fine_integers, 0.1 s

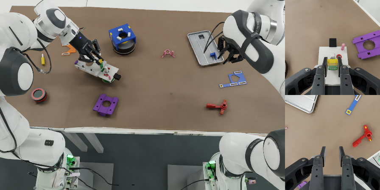R 404 -345 232, 0 13 -99, -77 -63 -8, 30. L 442 220 130, -30 -64 -71, -90 43 0, 23. Camera -181 9 1031, 44 0 -90, 3 -100 2
40418,-34533,23210,-27393,12860,815,2962,44244,21992,12958,12952,-20495,5404,2311

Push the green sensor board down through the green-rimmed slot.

38775,-36597,23825,-28246,12523,452,2981,44172,21758,12974,12907,-20493,5363,5
